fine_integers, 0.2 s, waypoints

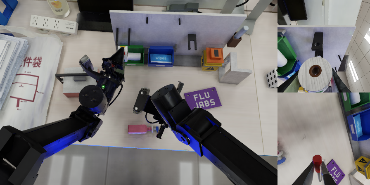R 345 -62 104, 48 14 -87, 85 -32 42, 13. L 478 75 162, 95 -32 0, 0 0 100, 48. Camera 162 13 759, 31 1 -95, 5 -100 1
34493,-6170,10409,23025,17170,7150,1348,47827,7479,16182,13459,9666,9621,4777

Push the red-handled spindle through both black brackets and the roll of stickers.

37988,-5982,12909,28114,7675,13130,0,47853,7538,16265,13455,9662,9620,3574
